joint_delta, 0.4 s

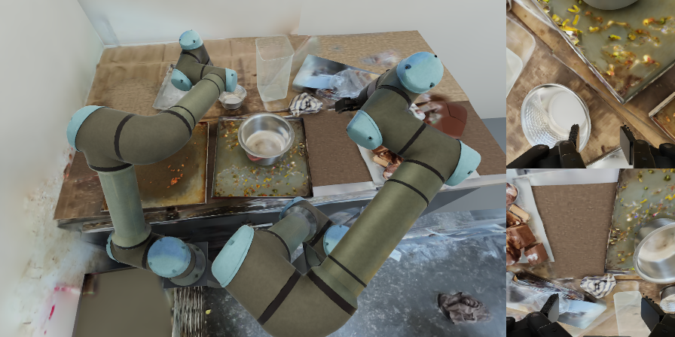R joints 44 -128 112 -96 -71 -41, 369 -335 713, 47 -1 -88, 1 100 -1, 88. L joints 70 -61 81 -122 -96 -65, 718 130 467, 15 -16 -98, -69 69 -22, 47. Camera -133 1 1321, 46 -1 -89, -6 -100 -2

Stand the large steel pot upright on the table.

L437343699416499434510
